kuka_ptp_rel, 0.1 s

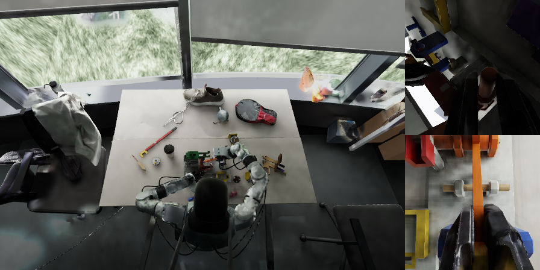R joints -88 -41 93 37 51 1 60, 327 -40 61, -8 60 -80, 99 13 0, 9. L joints -27 60 -51 -30 64 2 -30, 245 43 32, 54 -56 -63, -9 70 -71, 15. Camera -92 37 1154, 46 1 -89, 7 -100 2

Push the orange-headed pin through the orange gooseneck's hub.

R: PTP_REL {A1 -0.40, A2 0.08, A3 0.25, A4 -0.27, A5 -0.11, A6 0.59, A7 -0.11}
R: GRIP(23.9)
L: GRIP(0.0)
